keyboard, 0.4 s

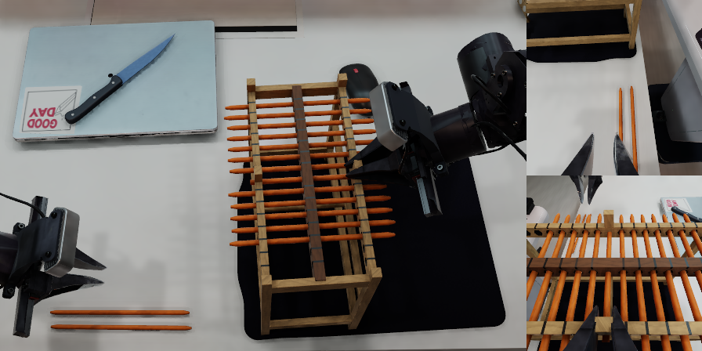R 116 629 367, -86 51 -6, -7 1 100, 12. L -209 721 267, 80 60 5, 4 2 -100, 18. Camera 830, 0 87 49, 100 -1 0

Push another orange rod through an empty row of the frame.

R> x12 L> a66 f53 s5 k1
